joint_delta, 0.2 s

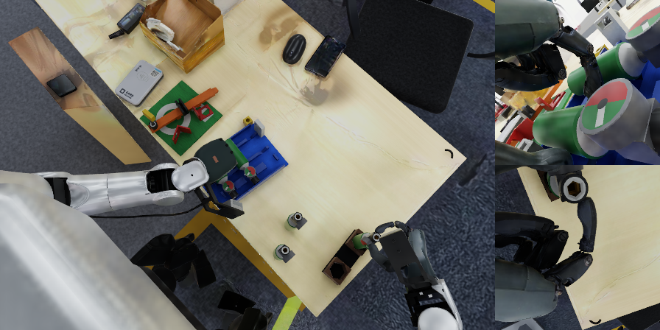R joints -27 -26 32 -73 -1 30 -5, 421 -207 139, -19 74 -64, 97 25 1, 19, tips 23 112 126, 3 136 137, -23 94 76, -48 99 82, -69 120 74. L joints -4 14 -37 -90 -73 -29 26, 319 178 31, 7 23 -97, -98 21 -2, 44, tips 19 -62 78, 10 -147 141, -18 -102 65, -33 -120 76, -54 -128 64. Camera 180 -41 901, 23 20 -95, 66 -75 0

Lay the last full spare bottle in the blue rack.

R502501500500500498500481i500500500 L499500499503500502500508t500499501
